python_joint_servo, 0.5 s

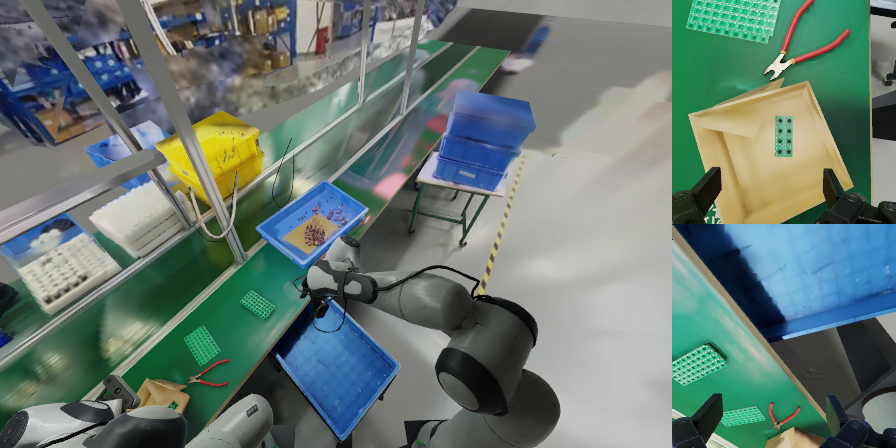R joints 22 8 18 -122 35 132 80, 401 135 381, -20 43 -88, -91 -42 0, 88. L joints 40 -20 44 -159 2 140 114, 105 650 303, 21 -12 -97, -57 -82 -2, 87. Camera -50 46 1326, 68 -2 -73, -3 -100 1
right.servo_j([0.377, 0.146, 0.313, -2.137, 0.616, 2.307, 1.404])
right.gripper.move(0.088)
left.servo_j([0.700, -0.357, 0.762, -2.778, 0.042, 2.435, 1.987])
left.gripper.move(0.087)

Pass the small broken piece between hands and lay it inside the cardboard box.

left.servo_j([0.720, -0.382, 0.739, -2.785, 0.093, 2.404, 1.929])
left.gripper.move(0.088)
